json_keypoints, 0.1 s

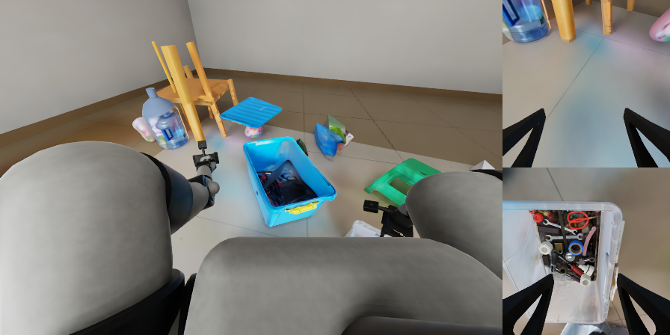R 276 -457 245, -3 -2 -100, 80 -60 -1, 72. L 708 337 247, 85 22 -48, 24 -97 -1, 89. Base. Camera 63 59 816, 70 1 -71, 1 -100 -1
{"right": {"points": [280.0, -454.5, 365.4, 239.8, -429.4, 246.0, 313.0, -484.3, 244.9]}, "left": {"points": [606.2, 311.1, 304.8, 721.4, 284.0, 246.6, 695.2, 390.2, 248.0]}, "base": [0.0, 0.0, 0.000]}

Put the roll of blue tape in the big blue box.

{"right": {"points": [259.3, -462.3, 349.8, 219.3, -436.1, 230.7, 292.2, -490.4, 229.0]}, "left": {"points": [609.5, 315.0, 293.2, 725.6, 288.8, 236.6, 698.2, 394.6, 237.0]}}
